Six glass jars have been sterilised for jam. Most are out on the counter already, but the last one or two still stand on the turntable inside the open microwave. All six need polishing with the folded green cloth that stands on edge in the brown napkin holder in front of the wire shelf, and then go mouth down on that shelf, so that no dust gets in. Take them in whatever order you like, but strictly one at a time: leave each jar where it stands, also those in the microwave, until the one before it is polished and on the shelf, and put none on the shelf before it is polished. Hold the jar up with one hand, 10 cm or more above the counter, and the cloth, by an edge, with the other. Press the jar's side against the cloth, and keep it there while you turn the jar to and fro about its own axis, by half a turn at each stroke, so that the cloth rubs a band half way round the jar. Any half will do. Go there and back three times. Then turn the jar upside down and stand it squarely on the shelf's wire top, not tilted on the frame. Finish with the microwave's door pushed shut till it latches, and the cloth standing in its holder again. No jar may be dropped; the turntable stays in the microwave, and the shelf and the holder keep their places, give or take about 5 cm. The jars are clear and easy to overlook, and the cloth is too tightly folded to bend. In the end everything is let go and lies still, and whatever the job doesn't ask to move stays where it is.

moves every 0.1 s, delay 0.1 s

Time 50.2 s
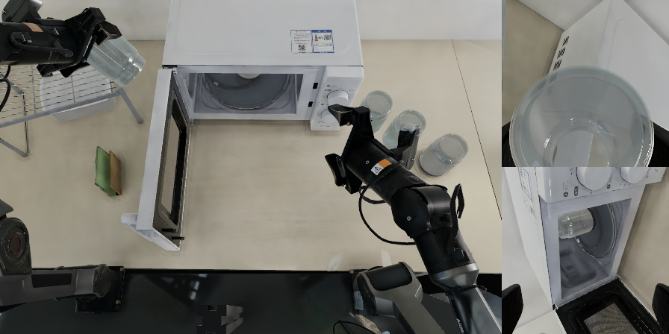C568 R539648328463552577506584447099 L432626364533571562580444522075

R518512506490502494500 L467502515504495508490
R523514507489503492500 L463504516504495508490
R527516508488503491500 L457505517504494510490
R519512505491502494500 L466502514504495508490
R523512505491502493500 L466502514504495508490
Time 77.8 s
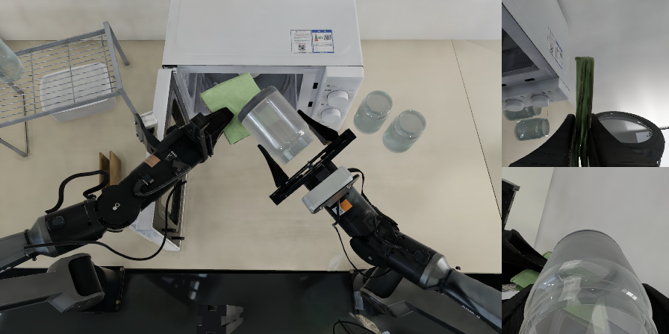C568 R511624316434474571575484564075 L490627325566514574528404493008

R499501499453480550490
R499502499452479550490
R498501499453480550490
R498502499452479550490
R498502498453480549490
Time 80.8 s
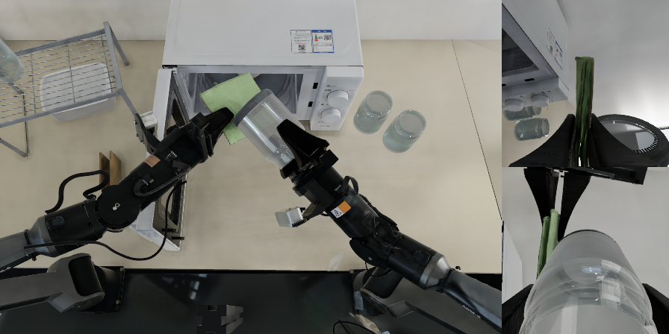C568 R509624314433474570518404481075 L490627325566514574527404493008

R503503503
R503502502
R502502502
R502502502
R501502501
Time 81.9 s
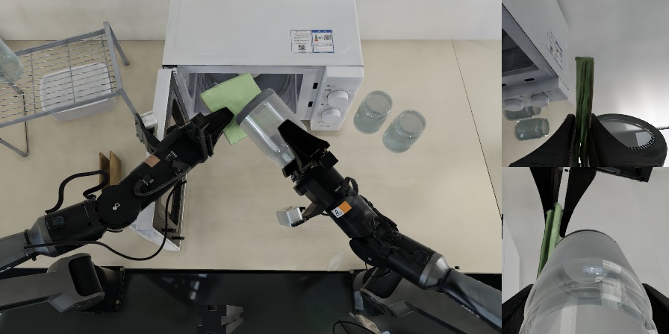C568 R510625315434473571517404479075 L491627325566514574527404493008

R499501500464485536490
R498501499457481544490
R497500498452478549490
R497499497451478551490
R495500496452477551490
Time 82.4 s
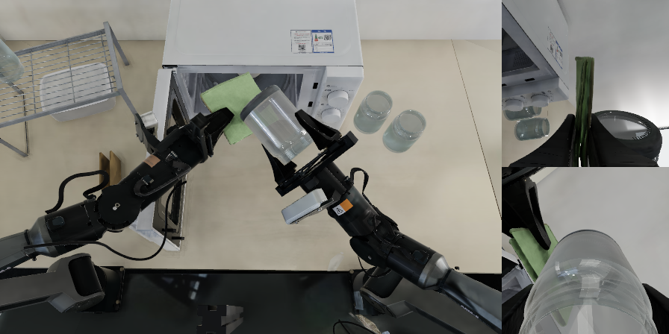C568 R511624317436474572564431532075 L490627325566514574528404494008

R495499495452477551490
R495499495452477551490
R494499495452477551490
R495499495452477551490
R494499495452476552490
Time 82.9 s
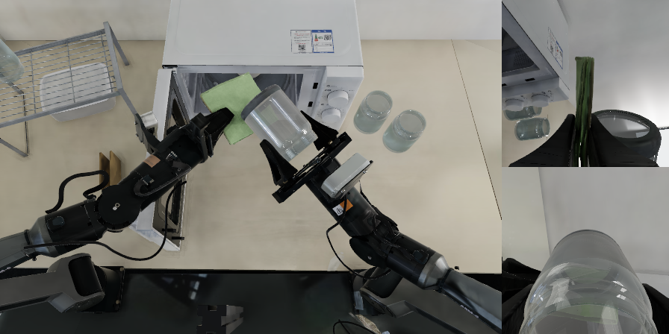C568 R512624317436474572568522570075 L490627325566514574528404494008

R494499495452477552490
R494499495452477551490
R494499494452477550490
R495499494452477551490
R494499494457478546490
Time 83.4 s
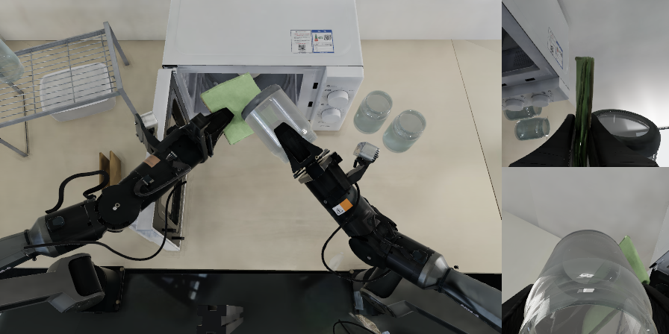C568 R513625318436472572503592538075 L490627325566514574528404494008

R494498494463481540490
R494498494477487524490
R494498494490492511490
R494498494497495502490 L496512501
R494498493500496500490 L493525502
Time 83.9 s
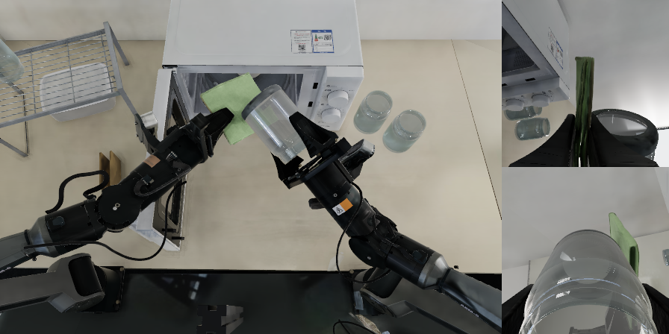C568 R513626318437472573458591498075 L490627325566514574528404494008

R494497493501496499490 L498530510502500507493
R495493493503497500490 L504531518505501514493
R497490495504498501490 L506520531506500517493
R500488497504499502490 L507513539504500517493
R502486498504500503490 L506509541503500517494
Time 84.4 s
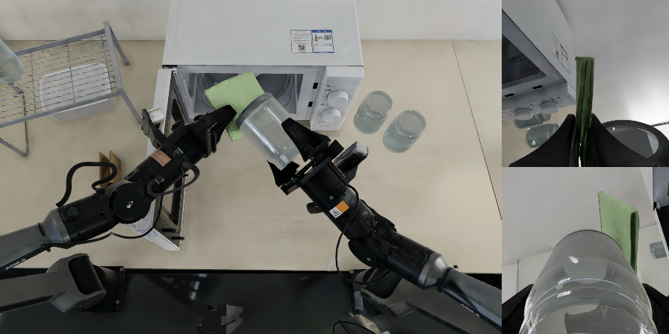C568 R510629317433477571462592493075 L492631331566514574535407487008

R503488499503500503490 L500506541502500516493
R503490500503501503490 L493503541501500515493
R502492501502501503490 L490503541500500514493
R502492501502501502490 L492511529498501512493
R502494501 L486514524497501513493
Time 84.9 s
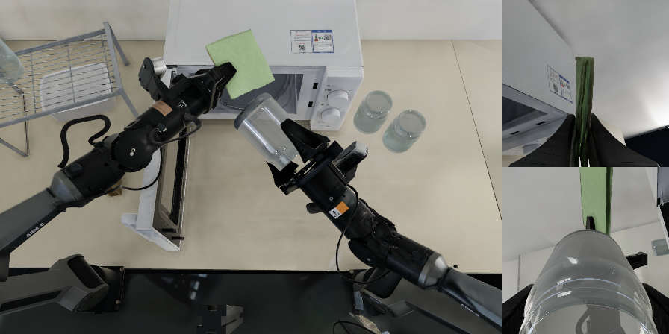C568 R510628316432476570461592495075 L491623347563518575547414481008

R502497501 L478513524497500515493
R502499501 L472509527496500516493
L478513521496499512493
L474514515495499512494
L468515512493499512494
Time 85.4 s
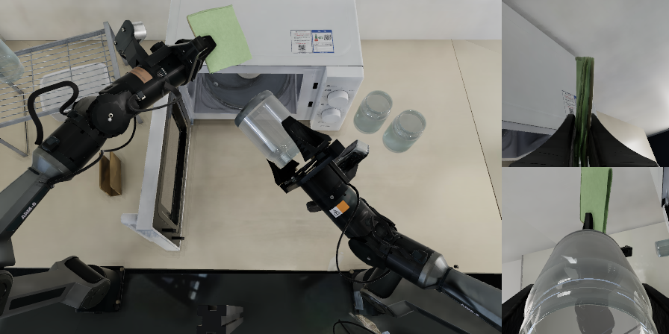C568 R510627317433475570461592496075 L482619356560525576558422479008

L462512511493499514493
L471512508494499511493
L470511503494499511493
L464510499494498511493
L458508497493498512493
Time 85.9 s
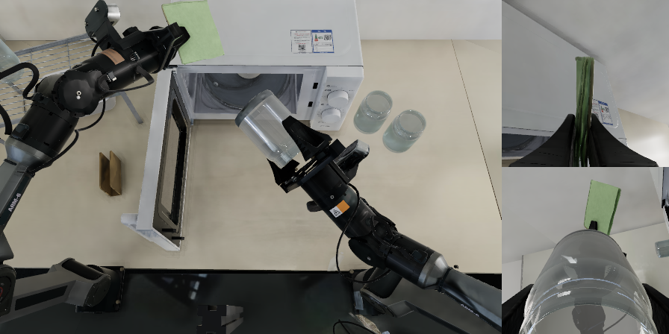C568 R510627317433475570461592496075 L470617360555536575569429483008

L469509498494498509493
L469511495494498509493
L464513493493498510493
L458512491491497512494
L469512493493498509493
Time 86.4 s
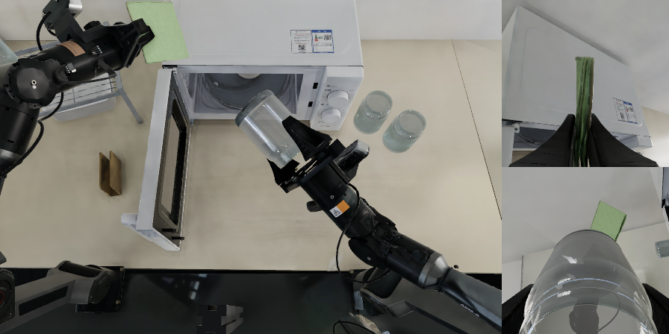C568 R510627317433475570461592496075 L455615358547545576578438489008

L470515491492498509493
L465518489491497510493
L460520486490496512493
L470518489492497509493
L472524488490498509493
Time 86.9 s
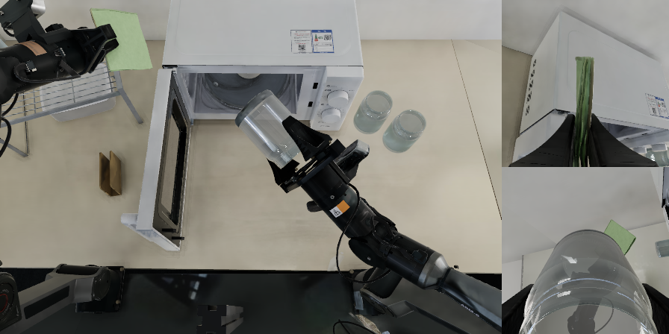C568 R510627317433474570460592496075 L441615354537556575586448497008

L470531487488498509494
L466536484487497511493
L475531488489498508493
L479537487488498508493
L479544486486498508493
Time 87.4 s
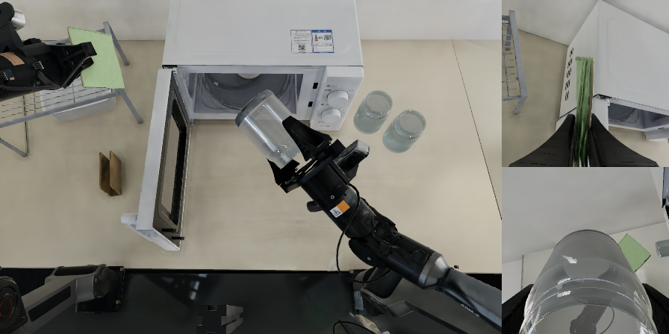C568 R510627317433474570460592496075 L430621349526566570591460504008

L476550484484498509493
L482542487487499506493
L484543487487500506493
L484547485486500506493
L482553483484499507493
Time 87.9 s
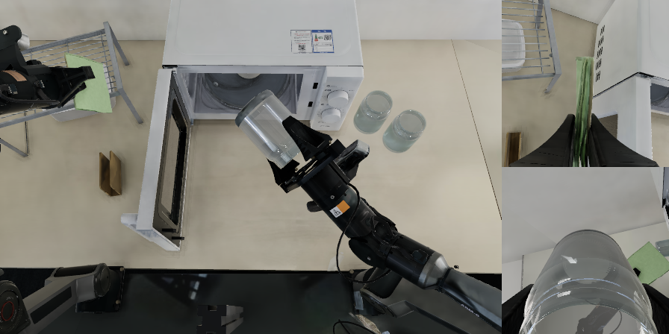C568 R510627317433474570460592496075 L423632344517577562595471511008

L486544486486499505493
L487544485486500505493
L487547483484500506493
L485553481482500507493
L489543485485500504493
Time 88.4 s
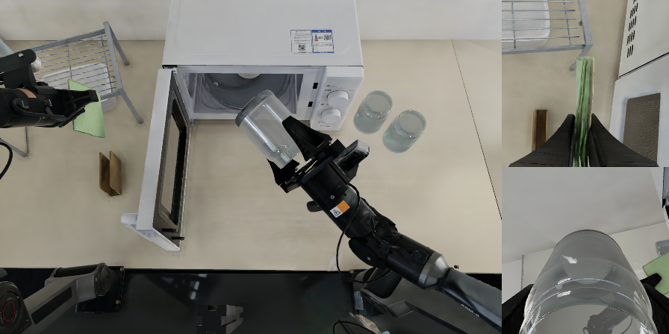C568 R510627317433474570460592496075 L417645339508586551597482515008

L490545485484500504493
L490550484482500504493
L492547484483500504493
L492547485482500504493
L494547486482501504493
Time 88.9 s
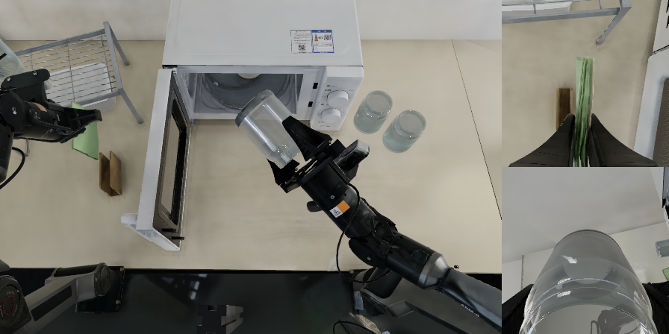C568 R510627317433474570460592496075 L412657335500592538598493517008

L496547486483501503493
L497545486484500502493
L499542489488500501493
L500540493492500500493
L501538494494500499493
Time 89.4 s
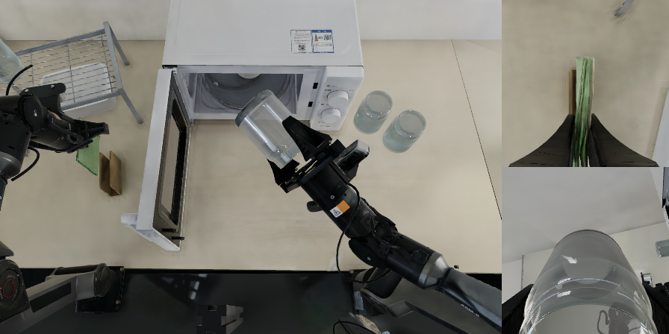C568 R510627317433474570460592496075 L410668333496597526599500516008

L501536494494500499493
L501533494494500499493
L501527493495500499493
L502524493495499499493
L502524492494499498493
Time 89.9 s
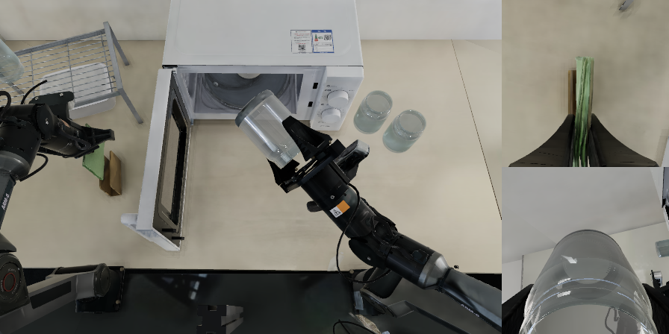C568 R510627317433474570460592496075 L410675333496597525599500516008

L502525492494500498493
L501527492494500499493
L501527491494500499493
L501525491494500499493
L501521491494500499493
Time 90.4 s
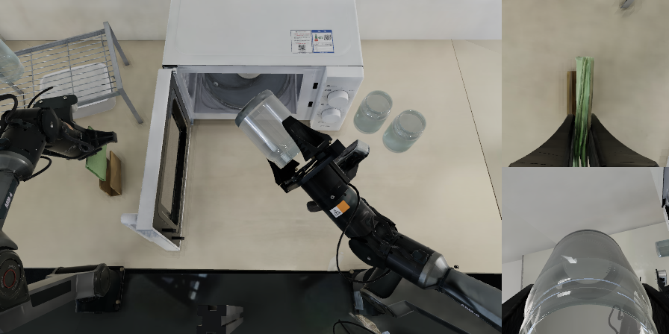C568 R510627317433474570460592496075 L410678333495597525599500516008

L501519491495500499493
L502518491494500498493
L502518490494500498493
L501517490494500499493
L501514492495499499493
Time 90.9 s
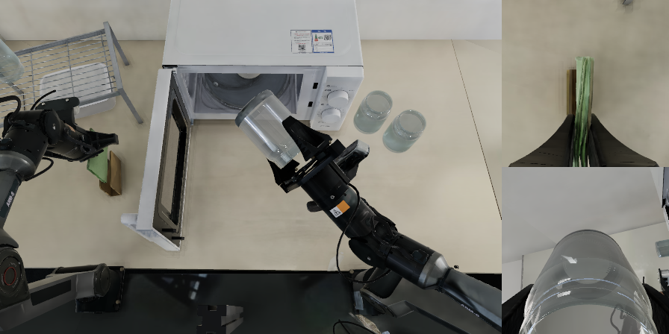C568 R510627317433474570460592496075 L410681333496597524599500516008

L500508496
L500503498
hold
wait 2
L501511500
L501523500
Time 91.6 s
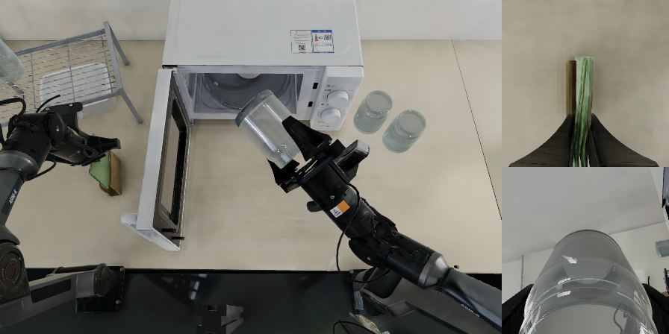C568 R510627317433474570460592496075 L410684331496598520599501516008

L500530501
L500530502
L500523502
L500517502
L500510502
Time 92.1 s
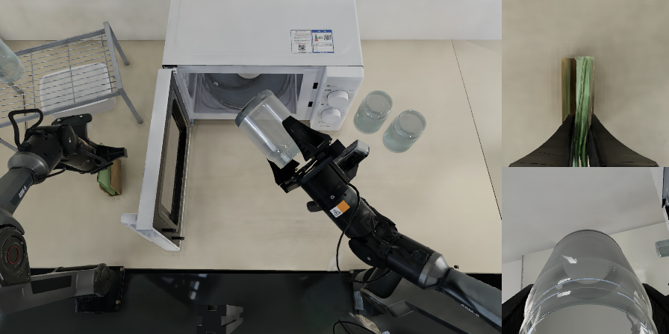C568 R510627317433474570460592496075 L410695331496598520599501516008

L500507502
L500503501501500500529
L500501500501500500529
L500501500500500500521
hold
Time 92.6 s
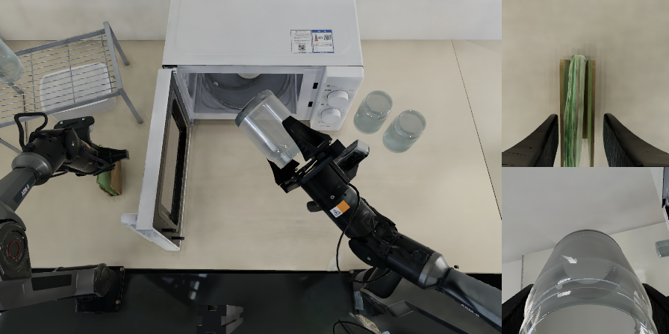C568 R510627317433474570460592496075 L410697331496598520599500516034

hold
hold
hold
L500485500
L500471500
L502458500502499498500
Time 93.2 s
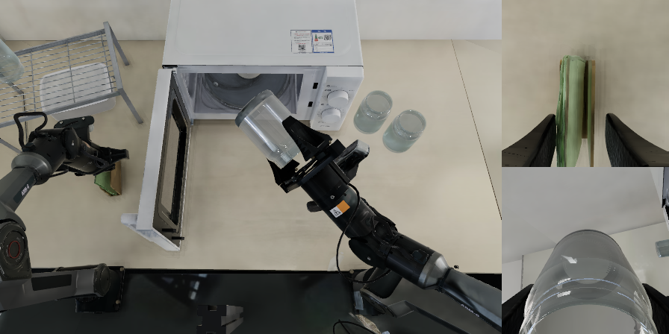C568 R510627317433474570460592496075 L410696331496598520599500516036

L503452500504498497500
L509446499507497493540
L513441501511495489540
L521436501513495486540
L526434501513496485529
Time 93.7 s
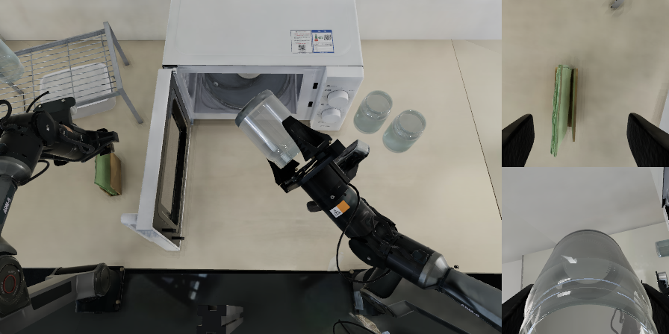C568 R510627317433474570460592496075 L414676333504596529597490521077

L532436500513497484516
L536437499512497483505
L544442498511498481500
L550447496510500481500
L556453493507503481500
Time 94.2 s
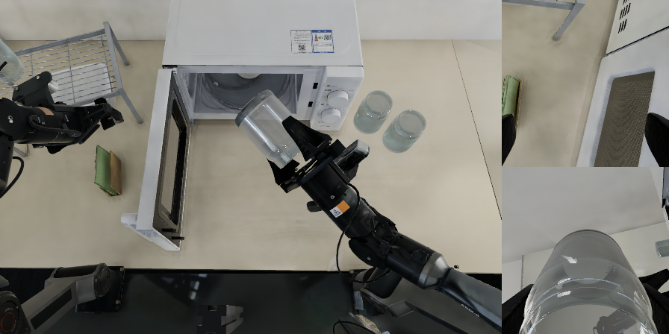C568 R510627317433474570460592496075 L427651335523586546591464522099

L559456490505504481500
L554463488503505483500
L547468487501505485500
L542471487500505486500
L528479490500503491500
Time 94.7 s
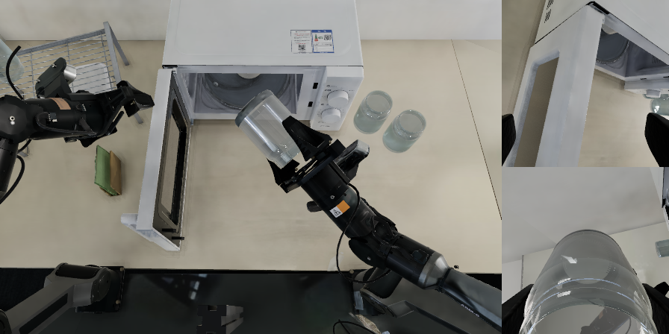C568 R510627317433474570460592496075 L448636332544575549581443516099

L528480489499504491500
L532479487499505490500
L538476486498506488500
L528483489498505491500
L528483490497505491500
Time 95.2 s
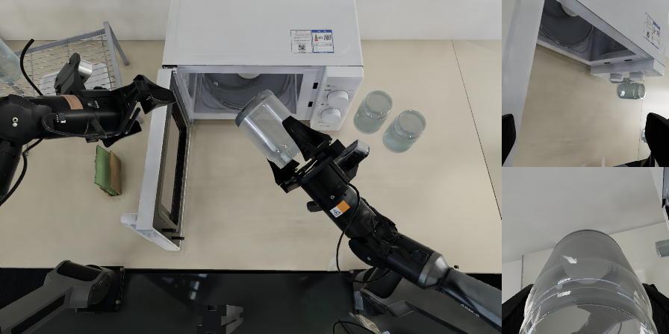C568 R510627317433474570460592496075 L460628328557569545573432512099

L532482488496506491500
L538480486495507489500
L527485489496505492500
L528485489496506491500
L533484488495507490500
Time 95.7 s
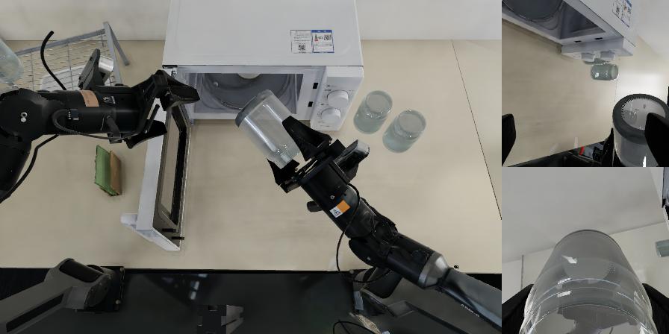C568 R510627317433474570460592496075 L472622324568564537565425511099

L539481486494508488500
L542481486493509487500
L543482488492509486500
L537486490493507488500
L535494495495505491500
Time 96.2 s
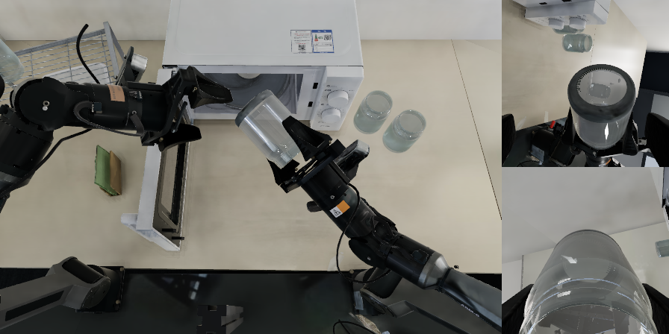C568 R510627317433474570460592496075 L487617319580555523554417513099

L534501499497503493500
L533506503499502496500
L529508505
L520507504
L516506503
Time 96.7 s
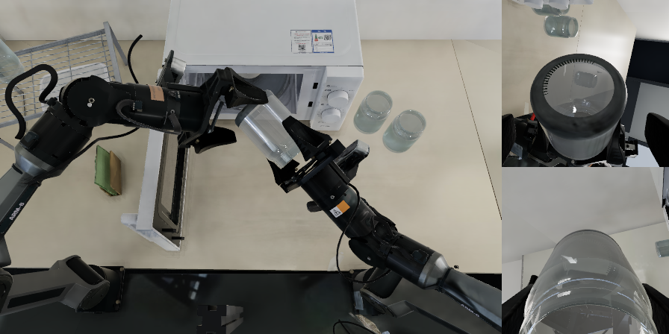C568 R510627317433474570460592496075 L500620320585551517549414515099

L514505502
L513505502
L510505502
L508504502
L508504502
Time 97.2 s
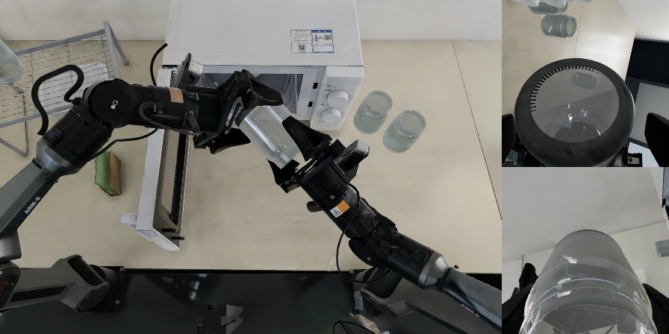C568 R510627317433474570461592496075 L506622321585550517548414515099

L508504502
L508504502
L507503501
L505501500
L503500500
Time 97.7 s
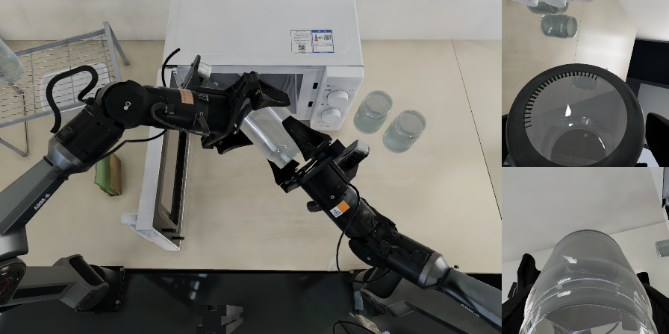C568 R510627317433474570461592496075 L508624321585550517548414515099

hold
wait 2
L501499499501500500492
L501499500501500500492
L500499500500500500495
hold
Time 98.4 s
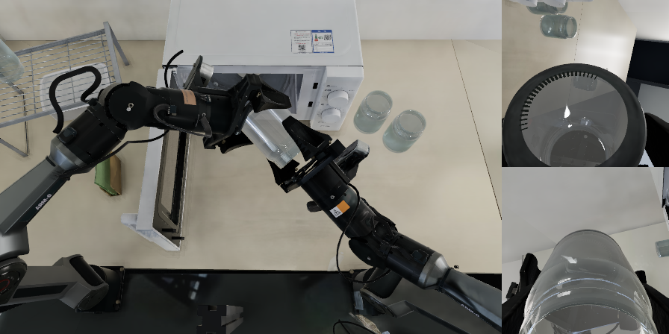C568 R510627317433474570461592496075 L509624321585550517548414515092

hold
hold
L500499500500500500460
L500499500500500500460
L500499500500500499460
R498502500 L500498500500500499460
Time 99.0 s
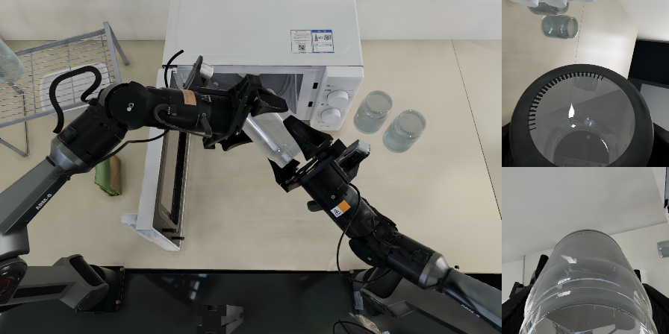C568 R511626317434474570460592496075 L509624321584551517549414515075

R498502500 L500499500500500499460
R499502500 L500499500500500499460
hold
hold
hold
hold
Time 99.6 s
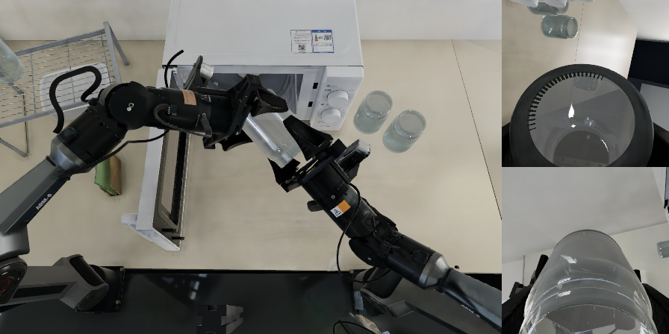C568 R511626317434474570460592497075 L509624321585551517549414514075

R499501500499500500526
R499501500499500500526
R499501500500500500521
R500503501 L500498500
R501503501 L500497500
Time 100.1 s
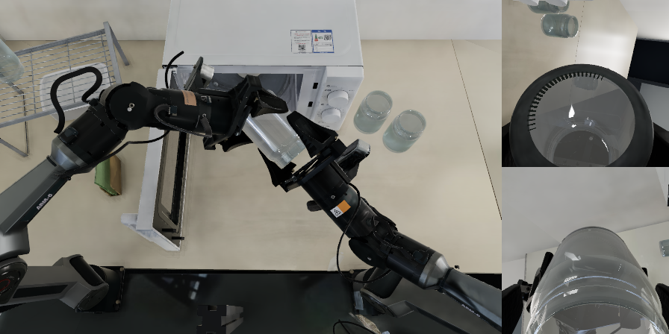C568 R510625317434473570459591497099 L509625321585551517549414515075

R501503501 L500497500
R500504501 L500498500
R508506492 L490495511
R516507483 L480491521501499501490
R516508484498501496500 L471491527504498504490
R512508489497501494500 L467493527506496506490
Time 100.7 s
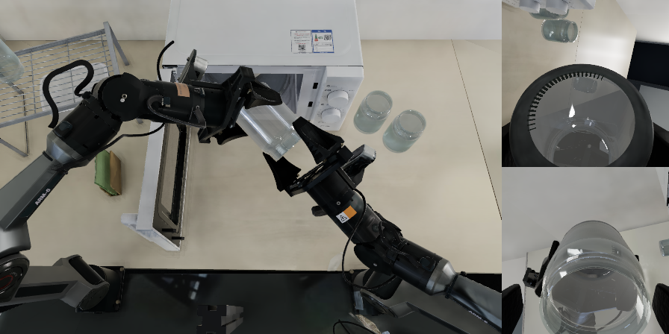C568 R513626314434472570460591498099 L505623325584551518548414515075

R507507494497501493500 L471496521506496507490
R502506498497500490500 L469499520507496508490
R499504501497500488500 L465498521507496509490
R497502502497500488500 L462497522508495510490
R498501502498501491500 L472497515506497507490
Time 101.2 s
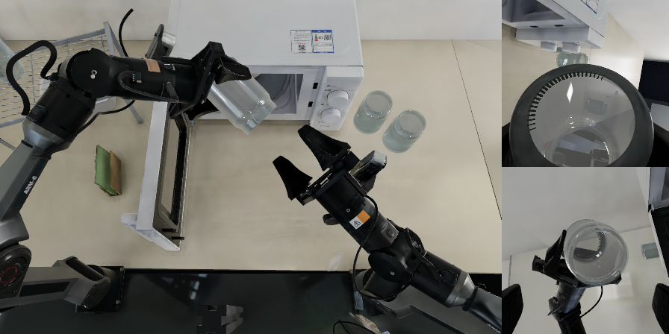C568 R515628312432483571470595494099 L493622336578556529555417512075

R500501503498501491500 L471498514506496507490
R500501503498501490500 L467498516506496508490
R499502503498500488500 L462497518507495510490
R500501502498500490500 L470496513506496508490
R501502503498500490500 L469497513506496508490
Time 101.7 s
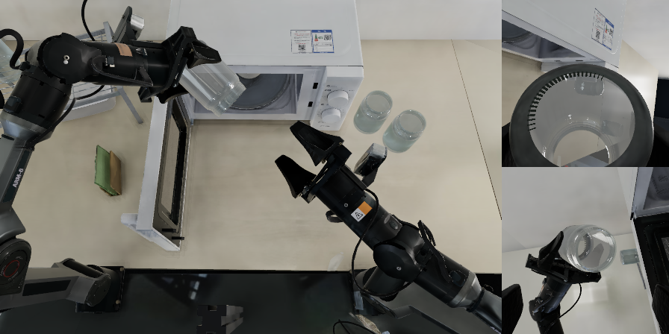C568 R515629313431494572484598492099 L480622345570560538562422511075

R501503504497500489500 L466498514506496509490
R502504505497501488500 L461498516507495510490
R501504504497500491500 L469498512506496508490
R501507505497500489500 L469499513505496508490
R501508507497500486500 L466499514505496509490
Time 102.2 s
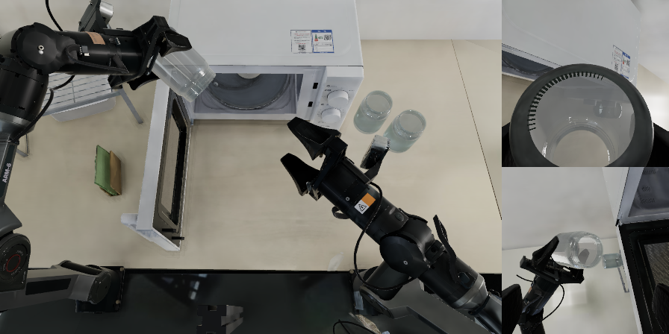C568 R516629314431505572496599489099 L467621352560564548568428510075

R502509508497499483500 L461499516506495510490
R502507506498499487500 L469501513504496508490
R503509507498499486500 L469503514504496509490
R504510508497498486500 L466504516504495510490
R505511510496498485500 L460505518504495511490
